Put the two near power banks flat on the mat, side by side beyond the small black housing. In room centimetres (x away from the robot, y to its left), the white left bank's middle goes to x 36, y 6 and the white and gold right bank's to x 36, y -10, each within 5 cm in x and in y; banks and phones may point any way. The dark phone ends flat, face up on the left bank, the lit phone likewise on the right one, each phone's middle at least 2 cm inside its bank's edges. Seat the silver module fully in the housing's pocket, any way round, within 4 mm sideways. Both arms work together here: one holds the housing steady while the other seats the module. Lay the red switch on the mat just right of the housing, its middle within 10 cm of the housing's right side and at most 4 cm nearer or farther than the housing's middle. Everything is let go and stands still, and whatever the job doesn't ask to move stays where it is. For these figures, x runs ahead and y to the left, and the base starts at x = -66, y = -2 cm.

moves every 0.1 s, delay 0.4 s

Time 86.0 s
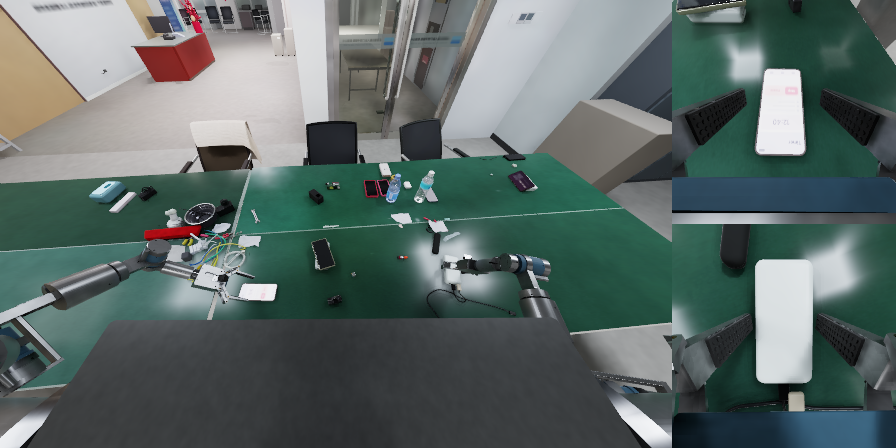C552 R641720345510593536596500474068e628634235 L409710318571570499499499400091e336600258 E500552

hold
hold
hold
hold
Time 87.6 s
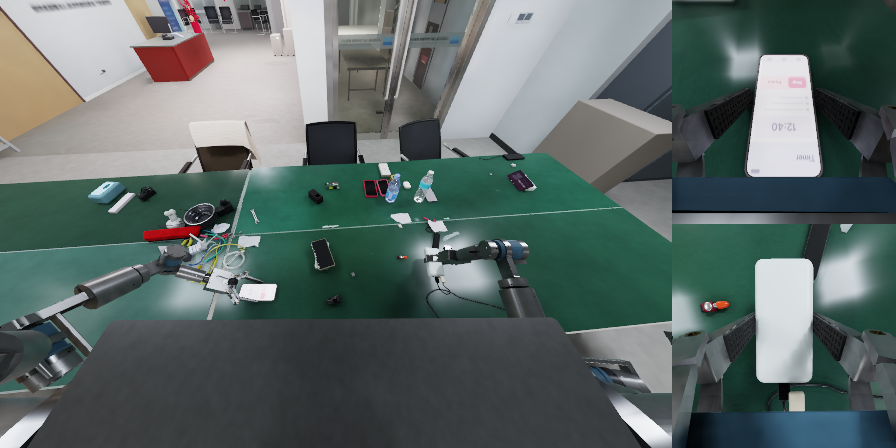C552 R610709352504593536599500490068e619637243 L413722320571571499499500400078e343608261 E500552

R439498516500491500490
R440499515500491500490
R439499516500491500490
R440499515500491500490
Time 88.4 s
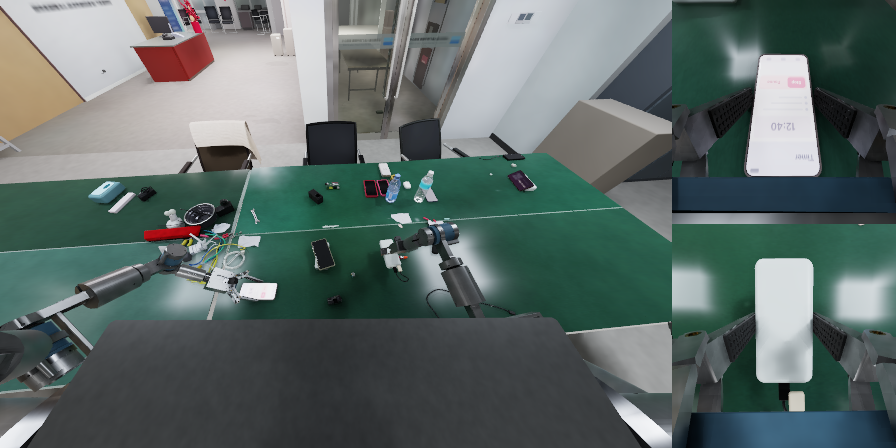C552 R559709364494593536599500516068e595636261 L413722320571571499498500400078e343608262 E500552

R445504513500492500490
R454511511500494500490
R473517507501496500490
R491523503
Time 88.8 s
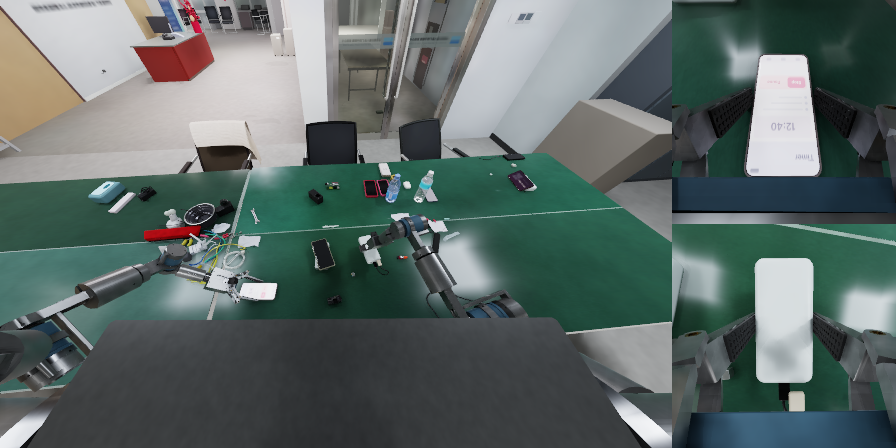C552 R534709370490593535596500529068e583632270 L413722320571571499498500400078e343608262 E500552

R500519501
R500511500
R499507500
R499507500
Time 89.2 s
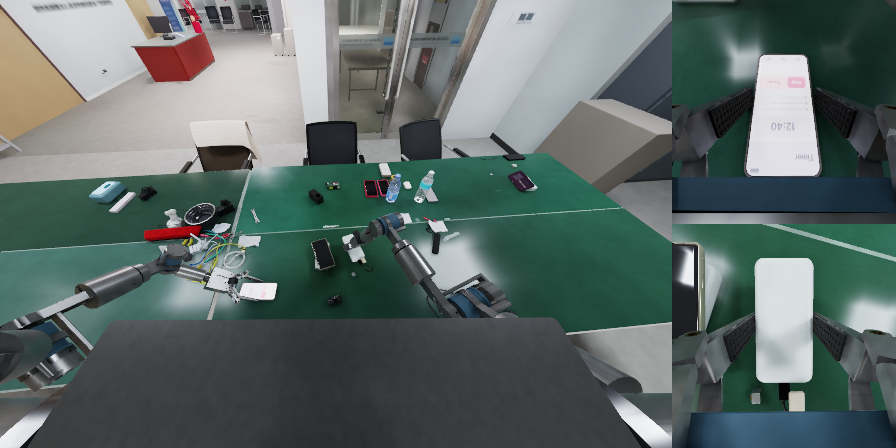C552 R521716373487593535594500534068e574628275 L413722319571571499499500400078e343608262 E500552

R500504500
hold
hold
hold
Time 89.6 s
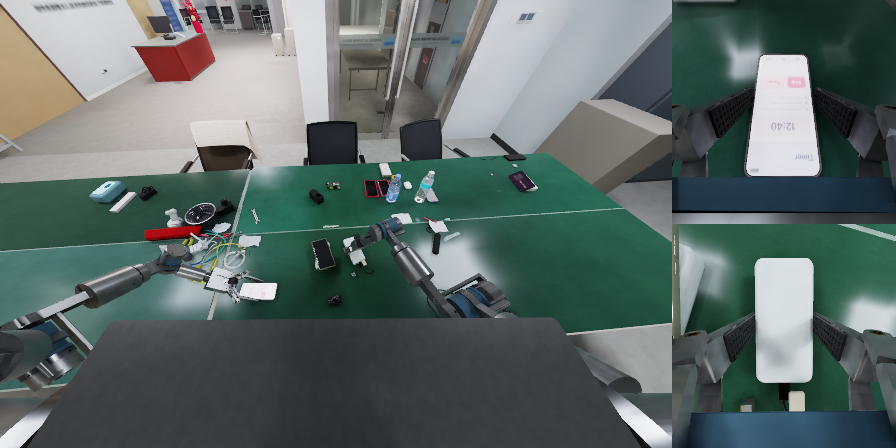C552 R522720373488593535594499534068e574628275 L413722320571571499498500400078e343608262 E500552

R499500500500500500526 L500490500
R500500500500500500526 L500480500
R500491500500500500524 L506468506500498500490
R500482500500500500507 L514459512500495500490
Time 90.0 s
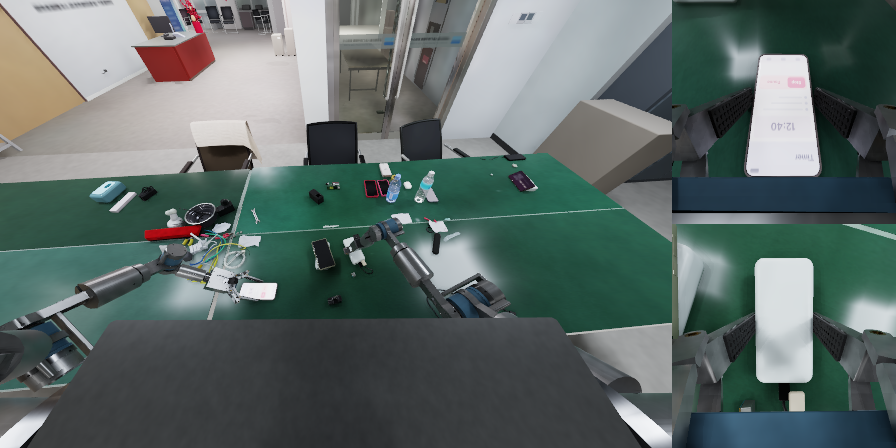C552 R522720373488593535594499534068e574628275 L413722320571571499498500400078e342607261 E500552

R503468499499499500500 L528469522501491500490
R507457499499497500500 L539485530501487500490e501502499
R528471496499486500500 L546493534501486500490e508511504
R547491492498477499500 L545499535501485500490
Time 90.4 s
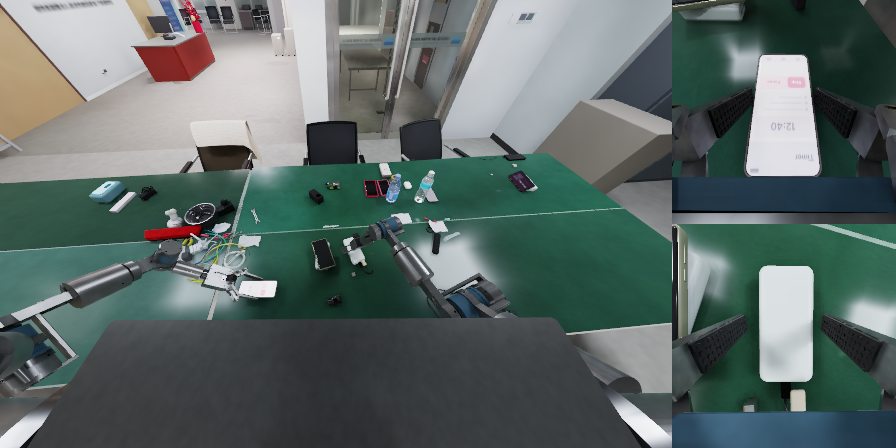C552 R521715374487592536594499535092e575628275 L417709322571570501502499400078e339603260 E500552

R555499490497476499500 L546501534501486501490
R555500491498475499500 L548498537501486500490
R554501491498475498500 L547500535501486500490e527528509
R555502491498475498500 L549498537502487501490e537542499
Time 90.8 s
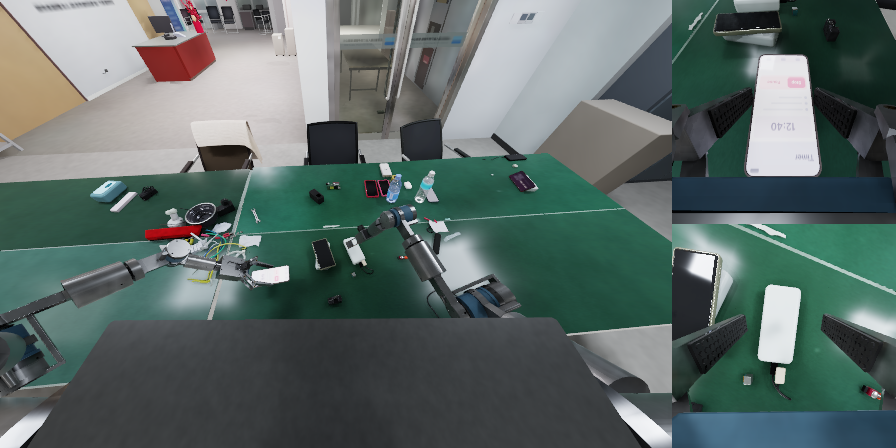C552 R532704372481593531584499554092e585628276 L434705335569570516525498403078e340603262 E500552

R555502492498475498500 L549500535502487501490
R554502491498475498500 L547500534502486500490
R554503492499475498487 L547500534501486500490
R554506492499475498487 L548500534501486500490
